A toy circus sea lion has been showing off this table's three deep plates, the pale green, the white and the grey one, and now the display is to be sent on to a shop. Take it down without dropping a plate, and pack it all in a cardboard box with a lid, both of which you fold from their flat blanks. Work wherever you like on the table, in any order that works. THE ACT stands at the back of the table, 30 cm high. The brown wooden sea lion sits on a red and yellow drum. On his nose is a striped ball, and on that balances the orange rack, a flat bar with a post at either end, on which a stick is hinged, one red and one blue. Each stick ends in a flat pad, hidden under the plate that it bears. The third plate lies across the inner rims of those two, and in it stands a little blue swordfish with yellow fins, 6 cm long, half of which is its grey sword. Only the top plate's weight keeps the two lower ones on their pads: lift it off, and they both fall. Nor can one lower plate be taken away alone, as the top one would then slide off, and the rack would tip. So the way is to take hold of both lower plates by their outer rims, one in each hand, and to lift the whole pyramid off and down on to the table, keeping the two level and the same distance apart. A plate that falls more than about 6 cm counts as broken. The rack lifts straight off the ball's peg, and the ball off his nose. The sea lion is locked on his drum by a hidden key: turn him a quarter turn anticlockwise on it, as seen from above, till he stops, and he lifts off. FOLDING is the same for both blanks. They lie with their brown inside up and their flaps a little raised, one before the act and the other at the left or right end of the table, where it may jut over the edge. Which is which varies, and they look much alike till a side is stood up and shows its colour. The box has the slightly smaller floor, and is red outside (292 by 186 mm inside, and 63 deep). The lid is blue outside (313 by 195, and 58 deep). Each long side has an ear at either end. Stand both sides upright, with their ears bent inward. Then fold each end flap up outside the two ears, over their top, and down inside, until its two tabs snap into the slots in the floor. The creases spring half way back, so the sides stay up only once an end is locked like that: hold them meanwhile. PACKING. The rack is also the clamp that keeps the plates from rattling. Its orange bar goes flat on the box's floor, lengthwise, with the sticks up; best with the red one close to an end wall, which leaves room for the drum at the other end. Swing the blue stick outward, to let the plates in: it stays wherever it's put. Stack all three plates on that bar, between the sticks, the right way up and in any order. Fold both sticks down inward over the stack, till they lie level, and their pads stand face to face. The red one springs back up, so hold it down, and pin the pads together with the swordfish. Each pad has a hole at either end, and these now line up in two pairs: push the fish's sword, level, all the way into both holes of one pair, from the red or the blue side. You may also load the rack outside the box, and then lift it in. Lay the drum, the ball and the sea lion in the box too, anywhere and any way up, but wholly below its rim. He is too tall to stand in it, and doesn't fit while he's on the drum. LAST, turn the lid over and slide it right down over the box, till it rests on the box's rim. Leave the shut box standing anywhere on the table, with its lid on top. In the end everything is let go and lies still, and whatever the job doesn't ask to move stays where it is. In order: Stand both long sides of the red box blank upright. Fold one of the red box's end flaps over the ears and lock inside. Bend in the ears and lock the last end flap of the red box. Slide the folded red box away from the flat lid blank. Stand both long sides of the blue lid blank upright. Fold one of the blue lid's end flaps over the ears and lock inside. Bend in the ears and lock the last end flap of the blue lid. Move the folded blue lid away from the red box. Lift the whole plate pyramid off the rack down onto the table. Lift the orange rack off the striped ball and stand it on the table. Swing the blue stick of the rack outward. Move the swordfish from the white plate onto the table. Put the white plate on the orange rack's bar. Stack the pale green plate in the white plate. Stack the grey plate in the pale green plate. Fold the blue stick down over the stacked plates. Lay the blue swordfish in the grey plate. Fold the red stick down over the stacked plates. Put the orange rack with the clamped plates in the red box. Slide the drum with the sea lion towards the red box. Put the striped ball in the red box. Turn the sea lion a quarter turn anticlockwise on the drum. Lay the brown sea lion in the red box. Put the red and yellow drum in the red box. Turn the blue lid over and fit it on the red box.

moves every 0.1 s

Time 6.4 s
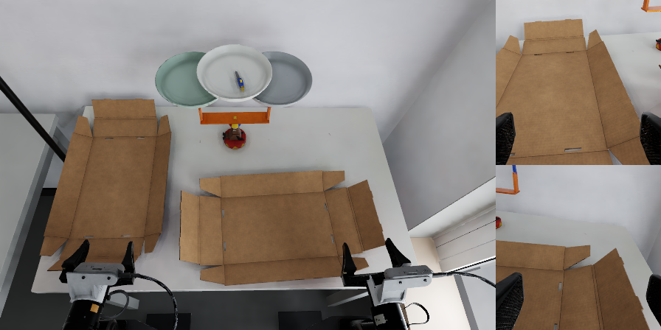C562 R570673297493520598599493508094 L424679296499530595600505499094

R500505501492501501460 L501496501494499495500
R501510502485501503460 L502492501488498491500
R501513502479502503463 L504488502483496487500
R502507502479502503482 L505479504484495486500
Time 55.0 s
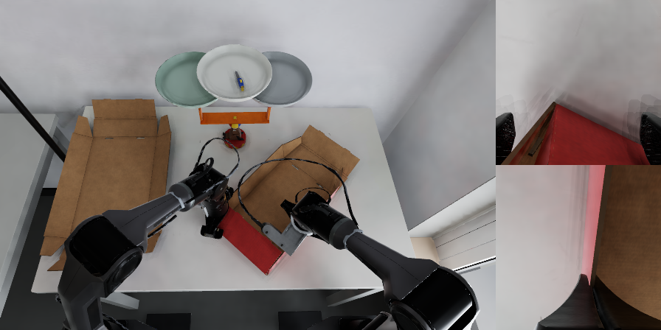C562 R544698316522596520426503567003 L486707320508600494521504598094

R487501498500501505498 L512497506505501498500
R487501498500501505498 L514497505505501498500
R487501498500501505528 L513497505505500498500
R487501498500501505528 L511496506504501498500
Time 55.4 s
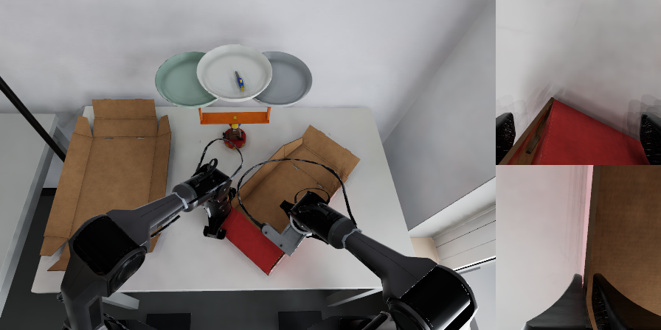C562 R543700315521596518426504567019 L488708319507600494521504598094

R488499499501501505519 L509496507504501498500
R493495501502501504500 L506496507505500498500
R496494502503501503500 L506496507505500497500
R496494502503501503500 L506496507505500497500
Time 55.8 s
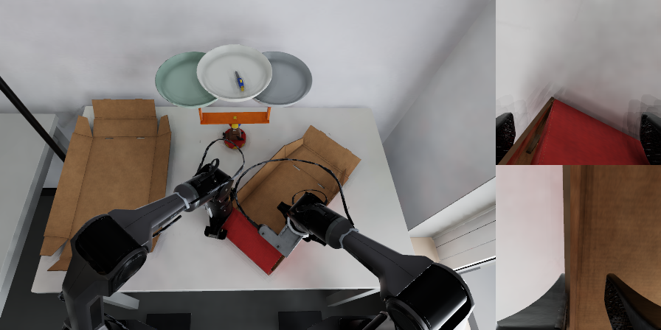C562 R541701314520597517426503567029 L488708319507600494521504598094

R496494502503501503500 L506496508505500498500
R496481501503501503500 L506496507505500498500
R496471500503500503500 L506495507505500497500
R496464499503500502500 L506496507505500497500
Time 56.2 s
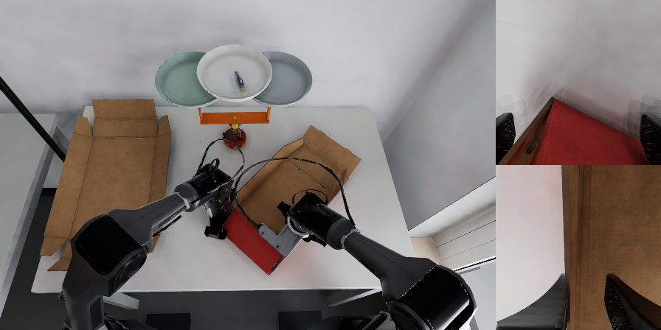C562 R541698314519597517427502568029 L488708319507600494521504598094

R496467500503500502500 L506496508505501497500
R498470501503500502500 L506496508505501498500
R498472501503500502500 L505495508505501498500
R499473502503500502500 L506495508505500497500
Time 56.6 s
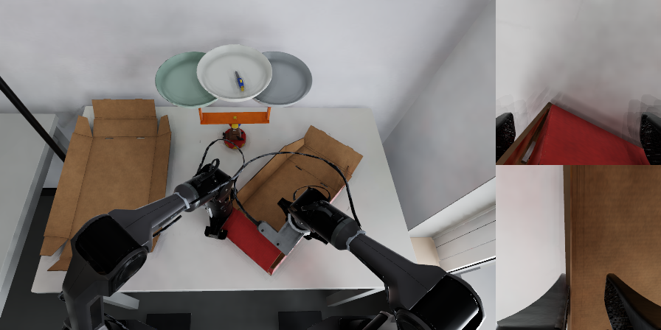C562 R540692313519597517427502568029 L488708319507600494521504598094

R499475502503500502500 L506496508505501497500
R499477502502499502500 L505496508505501497500
R500477502 L505495508505501497500
R500477502503500502500 L505495508505500498500
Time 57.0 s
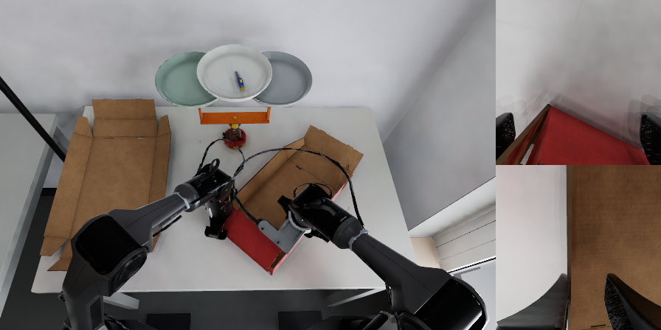C562 R540689313519597517426503568030 L488708319507600494521505598094

R500478502503500502500 L505495508505500498500
R500481502503500501500 L505495508505500497500
R501484501503500501500 L505495508505501497500
R501486501503500501500 L505495508505501497500
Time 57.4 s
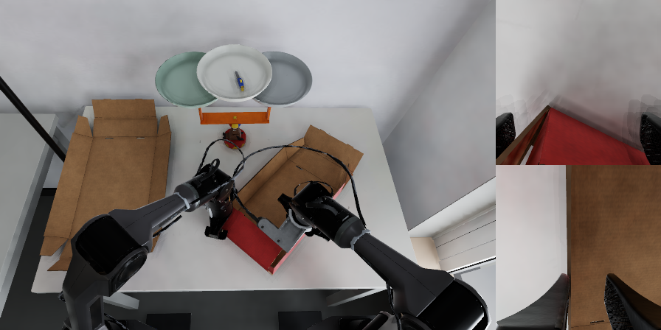C562 R540687314518597517426502568030 L488708319507600494521505598094

R501487501503500502500 L505495508505500497500
R501487502503500502500 L505495508505500497500
R501487502503500501500 L505495508505500498500
R501487502503500501500 L505495508505500498500
R501487502503500501500 L505495508505501497500
R501487502503500502500 L505495508505501497500
R501487502503500502500 L505495508505501497500
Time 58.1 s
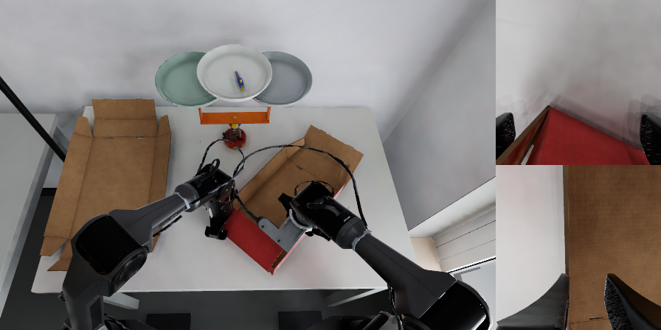C562 R540686314518597518426501568030 L488708319507600494521505598094

R501490501 L505495508505500498500
R501493500 L504495509505500498500
R501494500 L505495509505500498500
R501494500 L504495508505500498500
R502494500 L504495508505500498500
R502494500 L504496509505500498500
R502494500 L504496509505500498500
R501494500 L504495509505500498500
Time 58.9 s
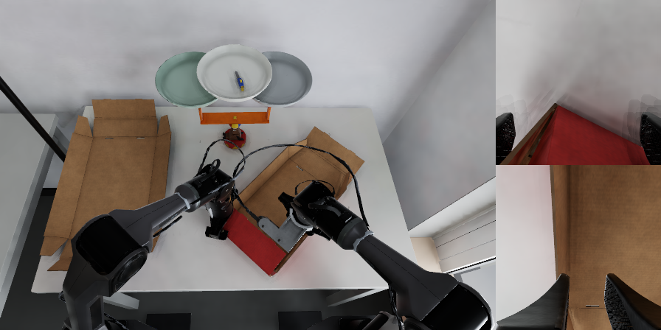C562 R539685314517597518426500568030 L488708319507600494521505598094

R501494500 L504495509505500498500
R501495500 L504495509505500498500
R501495500 L504496508505500498500
R501495500 L504495509505500498500
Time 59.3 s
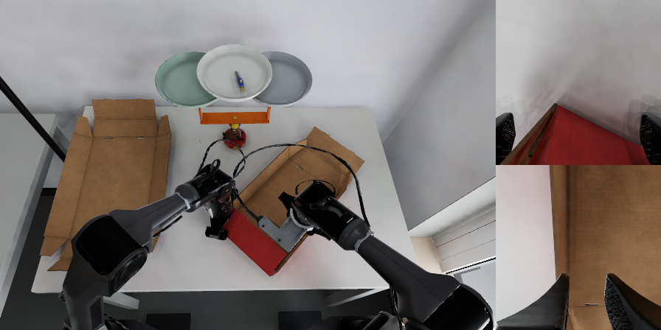C562 R539684314517597519426500568030 L488708319507600494521505598094

R501496500 L504496508505500498500
R501497500 L504496508505500498500
R501498500 L503496508505500498500
R501498500 L503496508505500498500
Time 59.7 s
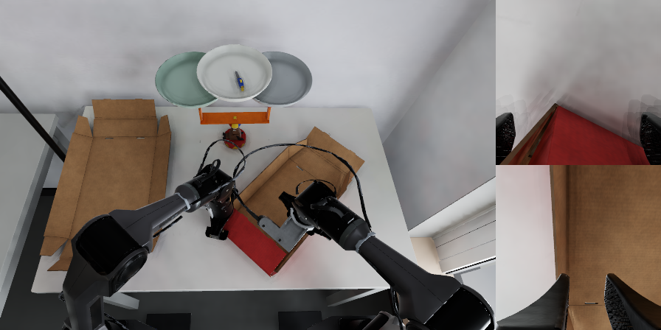C562 R539684314517597519426499567030 L489708319507600494521504598094

L503496508505501498500
L503496508505500498500
R499501496500508503525 L503496508505500498500
R497503492500515507525 L503496508505500498500
R494504489499521510513 L503496508505501498500
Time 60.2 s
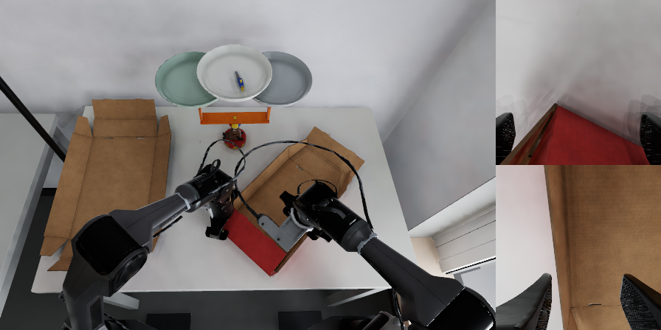C562 R539683313515597519430497571053 L489708319507600494521504598094

R493506488499522512500 L504496508505501498500
R490505490499523512500 L503496507504500498500
R487503492499523513500 L503496506504500498500
R485503493499524513500 L502496506504500498500
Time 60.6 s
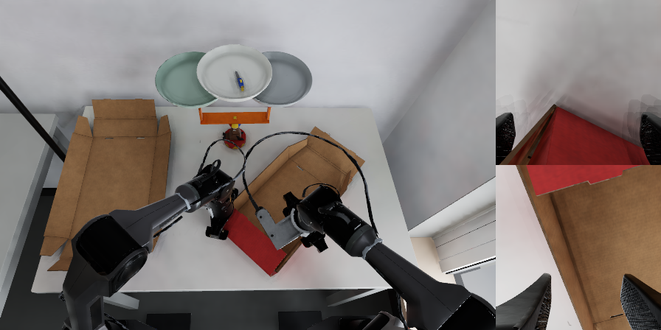C562 R536684309507599514452491587054 L489708319507600495521504598094

R483503492499524513500 L502496506503500498500
R483503492500524513500 L502496506503500498500
R482502493500524513500 L502496506503500498500
R481501494500523514500 L502496506504500498500
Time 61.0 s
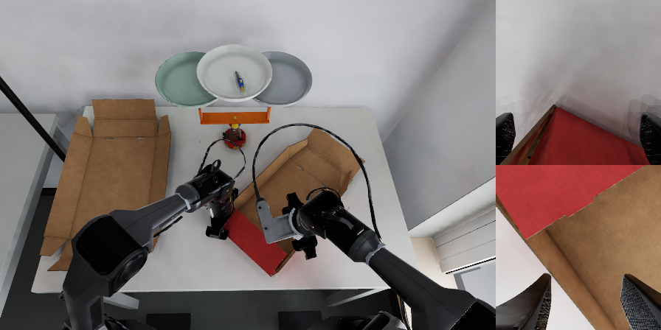C562 R532684306499599513477487596054 L489708319507600495521504598094

R480501494500523514500 L502496506504500498500
R479500494500523514500 L502496506503500498500
R479500495499524514500 L502496506503500498500
R479499496499524515500 L502496506503500498500
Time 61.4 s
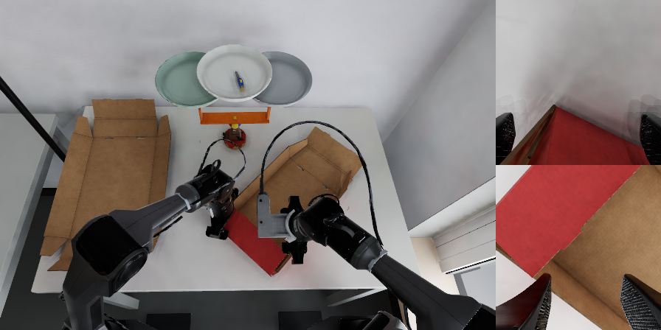C562 R528683304491599514499486599054 L489708319507600495521503598094

R479499496500524515500 L502496506503500498500
R479499496500524515500 L502496506503500498500
R478498497500524515500 L502496506503500498500
R478498498500524515500 L502496507504500498500
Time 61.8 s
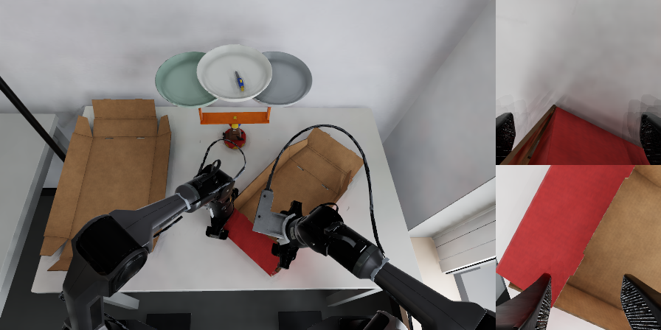C562 R522683301482597517528489595054 L489708319507600495521503598094

R478497499501524515500 L502496507504500498500
R479497499501524516500 L502497505503500498500
R478496499501524516500 L501497505
R479496500501523515500 L501497504
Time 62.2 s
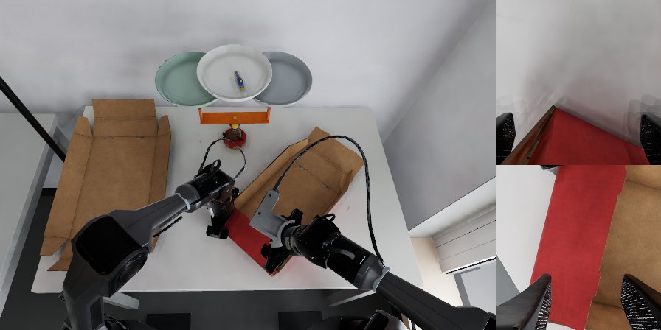C562 R517682299475594521553495585054 L489708320508600496521503598094

R480495501502521514500 L500497504
R483496502502517512500 L500497504
R486499503503510509500 L500497504
R488502504503505506500 L500497504
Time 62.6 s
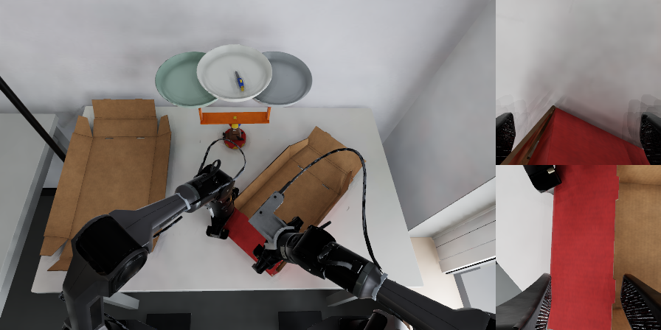C562 R514682297472593525566500575054 L489708320508600496521502598094

R488504504503502505500 L500497504
R488505504503502505500 L500497503
R488507504503502504500 L499498502
R489506505502501504500 L499498502
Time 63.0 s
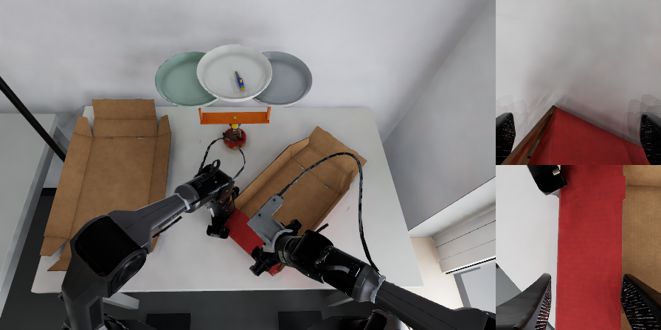C562 R513683297471592526568500574054 L490707320509600497521501598094

R491504505502501503500
R492503505502500503500
R492502505502500503500
R492502505502500503500
R492502506502500503500
R492502506502500503500
R492502506502500503500
R492502505502500503500
R492502505502500503500
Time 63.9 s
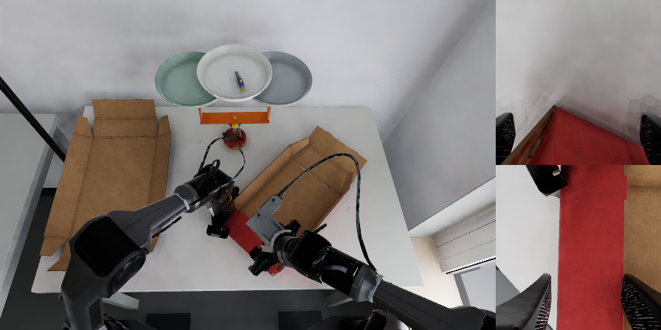C562 R512684297470592527568500573054 L490707320509600497521501598094

R493501504502500503500
R494501504502500503500
R495501504
R495501504
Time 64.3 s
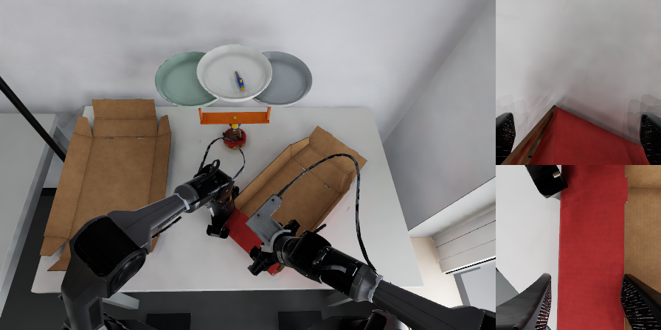C562 R512684297470591527568501573054 L490707320509600497521501598094

R495501504
R495501503
R494500503
R494500503
R495500504
R495500504
R495500504
R492507501
R490515498
R492518499501501502505
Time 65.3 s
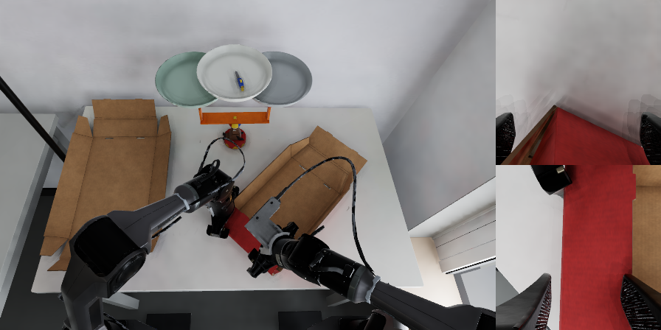C562 R511687296469591527567500574055 L490707320509600497521501598094

R495518503501501502505
R497519504
R498521504
R500522504
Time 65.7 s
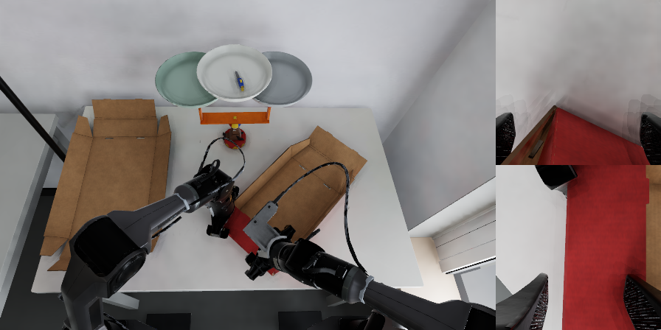C562 R510691296469591528567501574059 L490707320509600497521501598094

R501523504
R502523505500502501494
R504522506500502501494
R505521507500502501486
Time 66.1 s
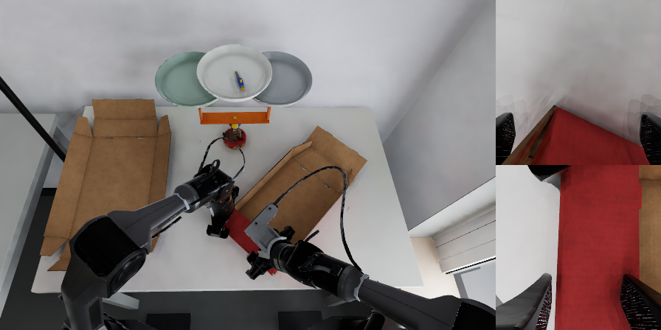C562 R511695298467590529567500574051 L490707320509600497521500598094

R506523506499501500489
R507526504498501499481
R507524502498501499486
R505516501499501500493
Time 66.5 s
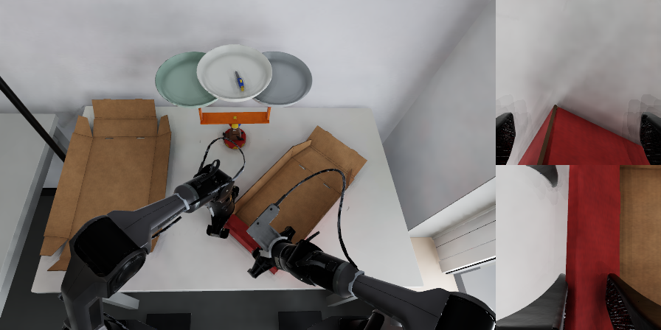C562 R512701299468590529567501574031 L490707320509600497521500598094

R502513500499501500488
R499511498499501500489
R499511497499501500494
R497509495500501500488
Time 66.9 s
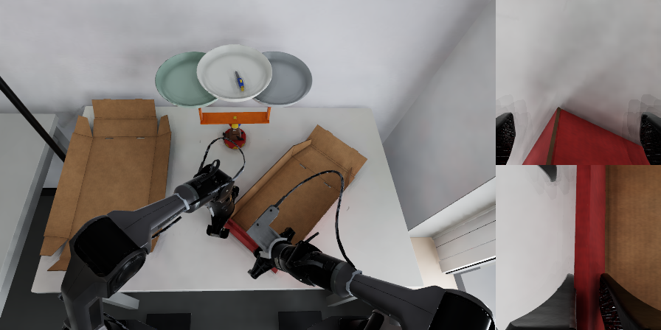C562 R512702299468590528567500574018 L490707320509600497521500598094

R496509494500501500488
R497508495499502500494
R498507497499502501488
R498507497499502501488
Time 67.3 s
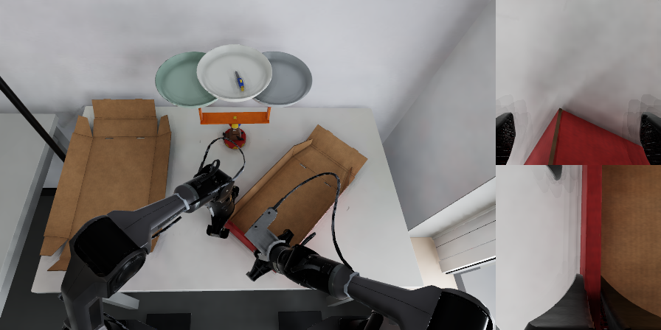C562 R511703298469590529567499574009 L490707320509600497521500598094

R499507498499502501492
R499507498498501501492
R499507498499501501492
R499507498
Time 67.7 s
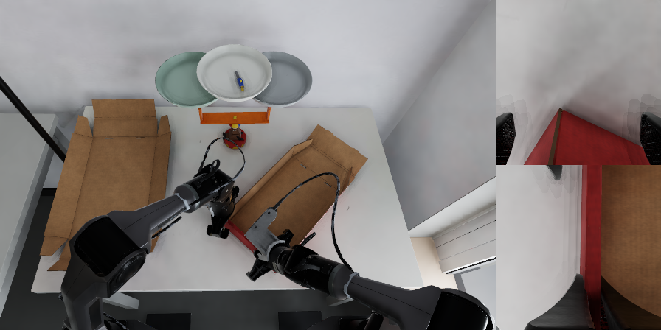C562 R511703298469590530567499574009 L490707320509600497521500598094

R499507498
R499507498
R499507497
R499507497
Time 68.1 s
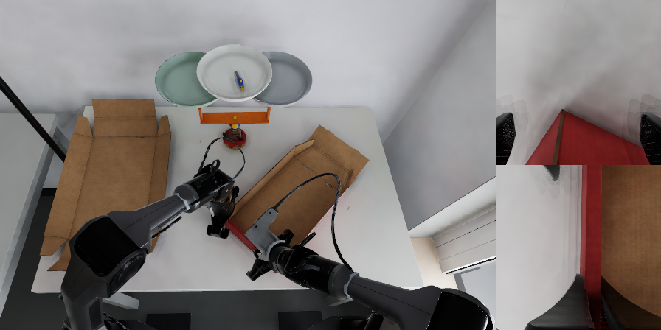C562 R511703298469590530568499573009 L490707320509600497521500598094

R499507497
R499507498
R499507497
R499506498
R499506498
R499506497
R499506498
R499506498
R499506498 L503500500
R499506497 L506500500
R499506497 L508500500
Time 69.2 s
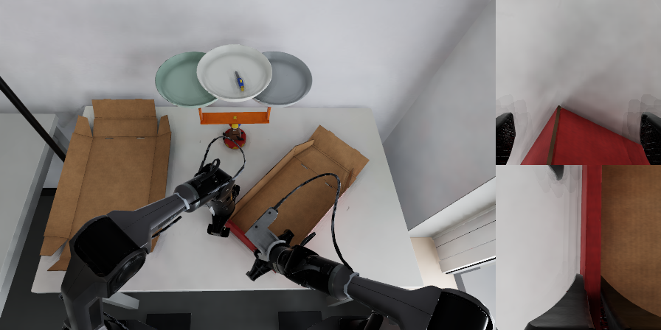C562 R511703298469590530568499573009 L490706321510599499521499598094

R499506498 L508502500
R499506498498500501522 L506504498
R499506498498500501522 L503504497
R499505498499500500516 L501503496
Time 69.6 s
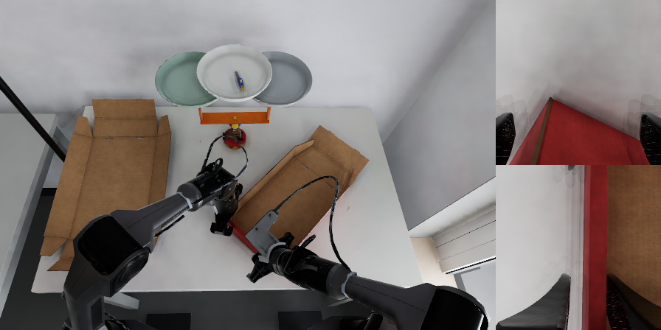C562 R512706296470591527569501573029 L492706322511599499521498598094

R497498501 L500503496
R496495503 L500503496
R496495503 L500503496
R496495503 L500503496
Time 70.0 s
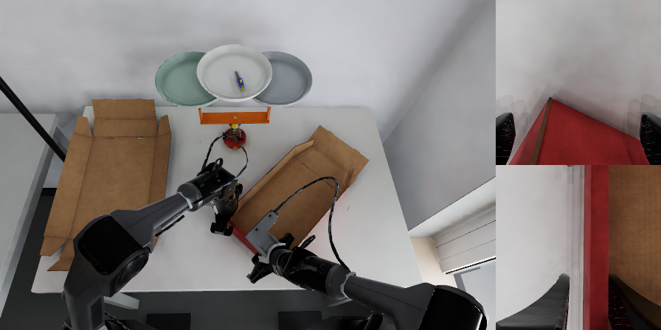C562 R512706296470592527569501572029 L492706322511599499521498598094

R495480504 L500503496
R494465506 L500503496
R493460506502499502500 L500503496
R494455505502499503525 L499502497
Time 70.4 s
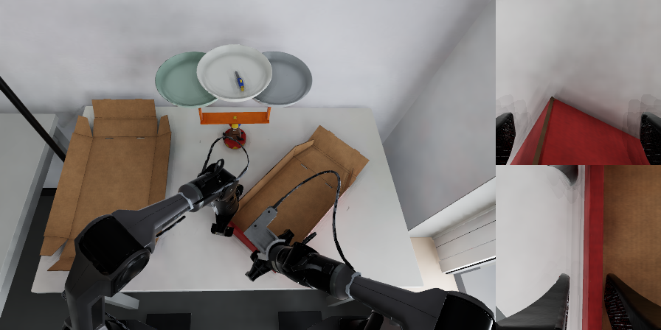C562 R511699297471592527568500573035 L492707322510599499521499598094

R496456503502500502525 L499501498
R497460503502500502513 L499501498
R499464505
R500469506
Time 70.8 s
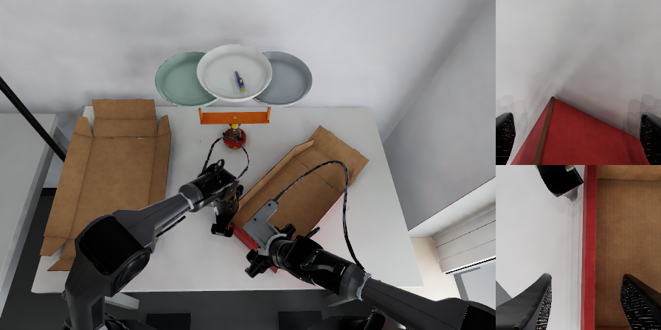C562 R511690297471592527568500573054 L492707321510599499521499598094

R500471507502500503500
R501474507502500503500 L499501499
R501477506502501503500
R500478506502501502500
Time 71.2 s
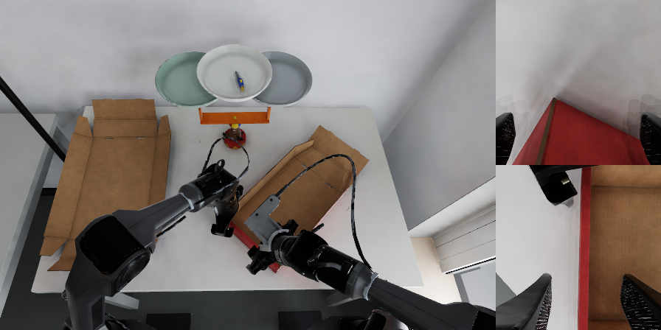C562 R511686298471592527568501573054 L492707321510600498521500598094

R500480506502501502500
R500485507502500503500
R501491507503500503500
R501493507503500503500
